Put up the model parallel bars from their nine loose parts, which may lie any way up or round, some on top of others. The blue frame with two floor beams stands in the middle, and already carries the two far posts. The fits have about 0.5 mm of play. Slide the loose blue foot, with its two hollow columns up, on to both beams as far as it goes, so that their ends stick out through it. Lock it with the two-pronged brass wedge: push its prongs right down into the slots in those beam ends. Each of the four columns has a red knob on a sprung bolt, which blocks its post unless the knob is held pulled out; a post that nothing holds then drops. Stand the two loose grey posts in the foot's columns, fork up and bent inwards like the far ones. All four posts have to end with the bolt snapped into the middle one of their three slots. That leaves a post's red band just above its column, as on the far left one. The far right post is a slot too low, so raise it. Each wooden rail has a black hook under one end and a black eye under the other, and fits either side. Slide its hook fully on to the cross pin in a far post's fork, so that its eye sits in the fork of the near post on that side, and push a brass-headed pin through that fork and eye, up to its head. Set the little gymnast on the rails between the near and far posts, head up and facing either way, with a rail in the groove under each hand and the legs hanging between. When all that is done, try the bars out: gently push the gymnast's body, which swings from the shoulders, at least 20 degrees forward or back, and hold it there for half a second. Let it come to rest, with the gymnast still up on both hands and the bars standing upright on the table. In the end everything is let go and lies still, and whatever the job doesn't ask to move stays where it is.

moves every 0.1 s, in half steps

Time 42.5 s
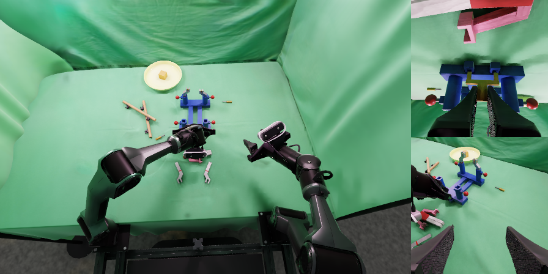C563 R545677342455554571584499554069 L493708367498577563400500497014

L501496501
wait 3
L500504500
L500510500
L500514500
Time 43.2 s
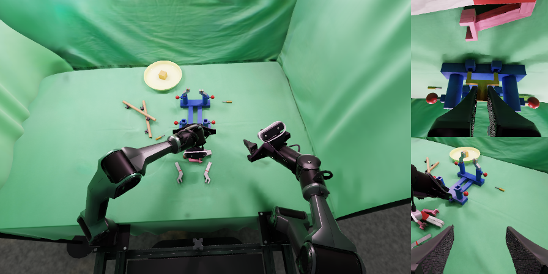C563 R545677342455554571584499554069 L493708368499577564400501497014

L499522499
L497522497
L496520496
L494520494
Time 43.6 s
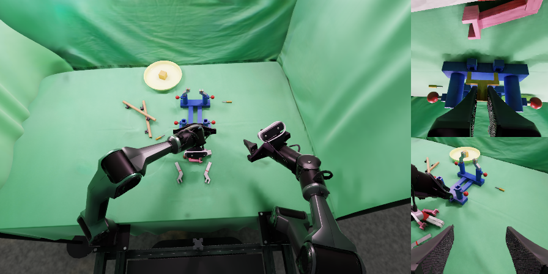C563 R545677342455554571584499554069 L493708368500576565400502498014

L496520493
L496520493
L496520493
L496518493
L494518494
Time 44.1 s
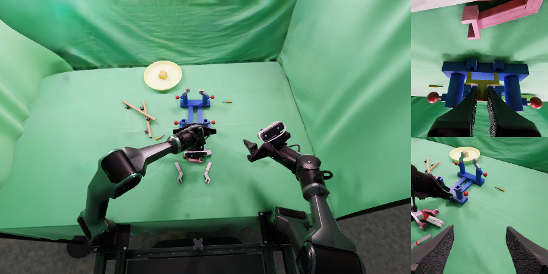C563 R545677342455554571584499554069 L494708368500576565400502498014

L496516496
L496516496
L496516496
L496516496
L496516496
L496516496
L496516496
L496516496
L496516496
L496516496
L493502496
L491488497
L491490497
L494490497
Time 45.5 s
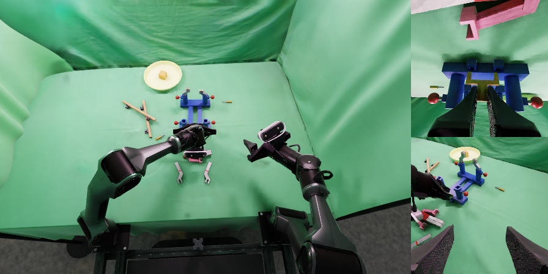C563 R545677342455554571584499554069 L494708368500576565400501499014

L494490497
L494490497
L494490497
L494490497
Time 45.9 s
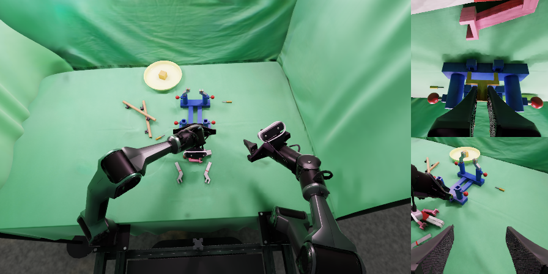C563 R545677342455554571584499554069 L493708368500576565400501499014

L496496499
L499502501
L501506501
L504510504
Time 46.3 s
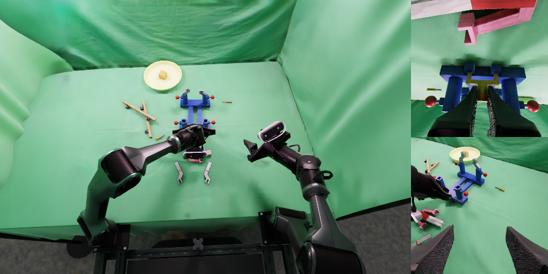C563 R545677342455554571584499554069 L493709367499578563400501497014

L506510506
L506508506
L504504504
L504500504
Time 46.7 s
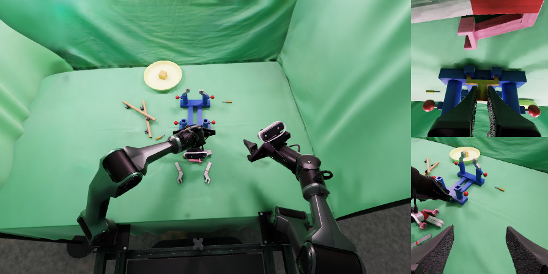C563 R545677342455554571584499554069 L493710367499578563400501496014

L504498504504504499490
L504498504
L504498504
L504494504
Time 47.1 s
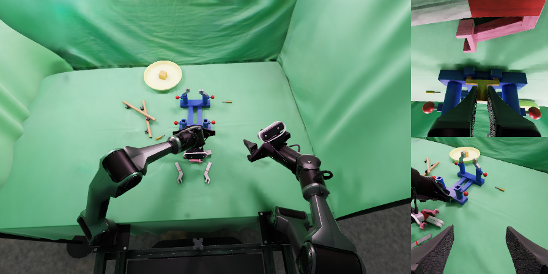C563 R545677342455554571584499554069 L493711367499578563400501497014

L504494504
L504494504
L503494503
L503494503
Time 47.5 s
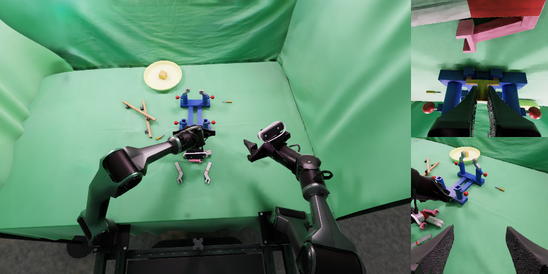C563 R545677342455554571584499554069 L493711367499577563400501497014

L501496501
L501496501
L501496501
L501502501
L503508500
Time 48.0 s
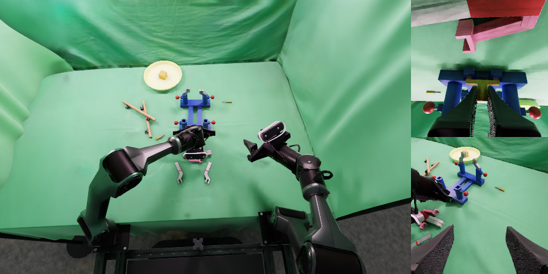C563 R545677342455554571584499554069 L493711367499577564400501498014

L503514500503500500490
L503512500
L503512500
L503510500
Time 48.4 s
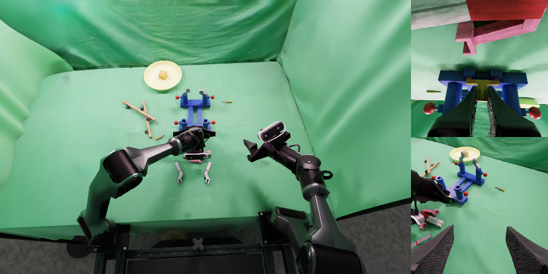C563 R545677342455554571584499554069 L493711367499576565400501498014

L503510500
L503510500
L503510500
L503508500
L503506500
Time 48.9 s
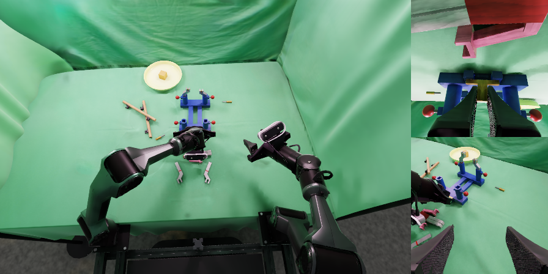C563 R545677342455554571584499554069 L493712367499576565400500498014

hold
hold
L501502501499500499514
L501502501500500500512
L500502500500500500509
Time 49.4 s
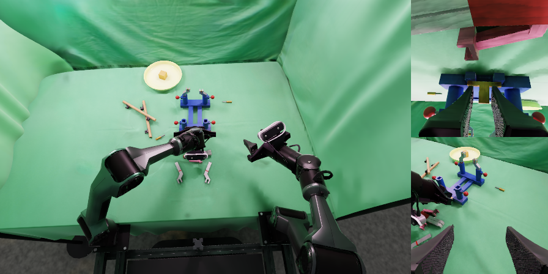C563 R545677342455554571584499554069 L494713368500576565400501498025

L497498497
L496496499
L496496499
L499496499
L499496499
R487492496493496501500 L499486493
R476484490484494504500 L496476487
